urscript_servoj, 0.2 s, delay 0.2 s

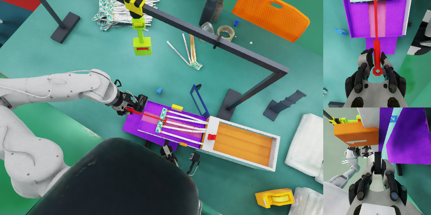R joints 55 82 -99 -114 -2 -19 42, 229 -8 115, 58 82 -1, -1 -1 -100, 19. L joints 29 -11 -17 -127 24 -29 -51, 291 211 144, 8 -39 -92, -97 -23 1, 18. Camera 198 -7 982, 20 12 -97, 52 -85 0
servoj([0.9536, 1.4273, -1.7276, -1.9964, -0.0330, -0.3401, 0.7395]) # right
rq_move(214) # right
servoj([0.4982, -0.1894, -0.2962, -2.2136, 0.4171, -0.5022, -0.8927]) # left
rq_move(216) # left

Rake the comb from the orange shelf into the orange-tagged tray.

rq_move(255) # right
servoj([0.5093, -0.1470, -0.2920, -2.2122, 0.4348, -0.5335, -0.8529]) # left
rq_move(255) # left
